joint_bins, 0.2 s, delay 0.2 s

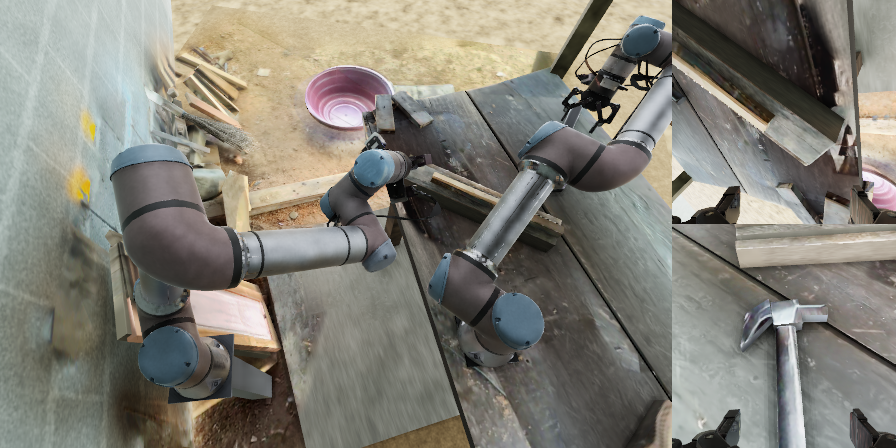R joints 45 -20 6 -48 -92 -3, 611 -827 118, -35 31 -88, 66 75 0, 88. L joints 19 -67 102 -165 -69 -61, 452 -224 207, 54 -45 -71, 16 88 -44, 87. Camera -152 18 1019, 47 -3 -88, -10 -100 -2

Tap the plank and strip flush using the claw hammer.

done
